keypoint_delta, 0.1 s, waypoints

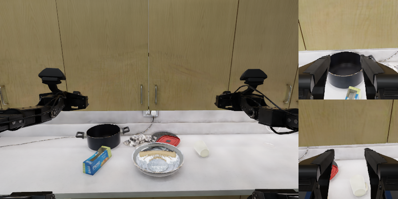R 307 151 636, 2 0 100, 100 -1 -2, 38. L -289 149 626, -3 0 100, 100 6 3, 37. Camera 628, 0 25 97, 100 0 0

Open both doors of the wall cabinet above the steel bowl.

R467455585475547487465544502 L527454585523544489532544502
